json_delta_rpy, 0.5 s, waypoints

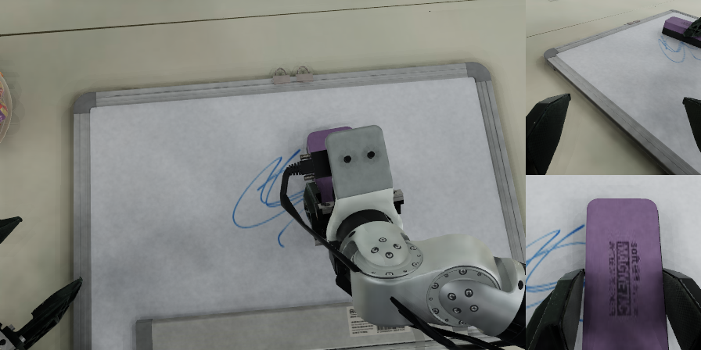R 296 -60 35, 69 7 -72, 11 -99 1, 49. L 233 225 65, 67 -70 -23, -71 -70 7, 82. Camera 96 29 672, 32 -2 -95, -6 -100 0

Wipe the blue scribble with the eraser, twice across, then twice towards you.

{"right": {"position": {"x": -3.6, "y": -70.2, "z": -3.0}, "rotation": {"roll": 0.2, "pitch": 1.4, "yaw": 0.2}, "grip": 0.07}, "left": {"position": {"x": 0.0, "y": -0.2, "z": -0.1}, "rotation": {"roll": 0.5, "pitch": 0.1, "yaw": -0.4}}}
